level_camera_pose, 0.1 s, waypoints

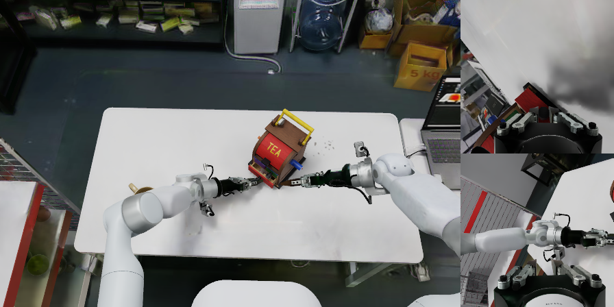R 142 1053 447, -92 40 6, 38 82 43, 24. L 82 1308 567, 86 40 32, -51 70 49, 17. Camera 1338, -2 89 46, 100 2 0
R536763362408540506538582543024 L521827392586540532449570549017

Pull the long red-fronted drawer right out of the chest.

R535763362409541505539581543025 L523827394585540533448570549014
